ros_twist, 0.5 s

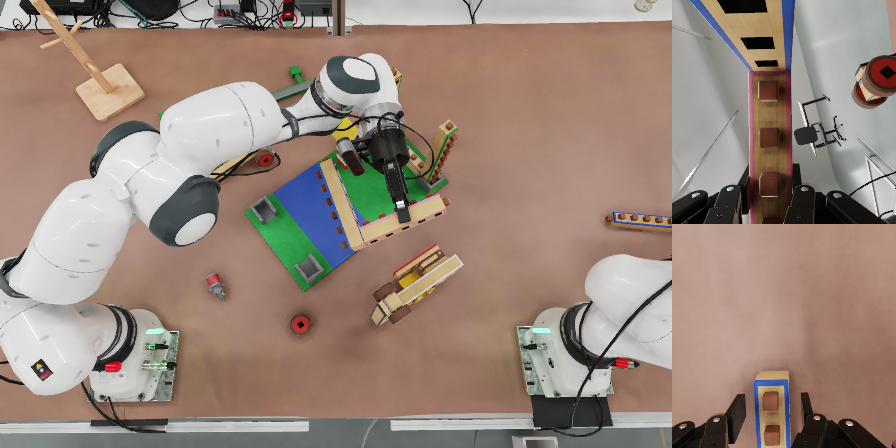R 283 -891 44, 0 -1 -100, -99 12 0, 51. L 187 -108 336, -99 -16 -5, 9 -27 -96, 32. Camera -87 15 1036, 35 1 -94, -1 -100 -1

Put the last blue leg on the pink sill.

right_twist: {linear: {x: -0.001, y: 0.000, z: -0.032}, angular: {x: 0.00, y: 0.00, z: 0.00}}
right_gripper: {position: 0.052}
left_twist: {linear: {x: 0.000, y: 0.000, z: 0.000}, angular: {x: 0.00, y: 0.00, z: 0.00}}
left_gripper: {position: 0.000}
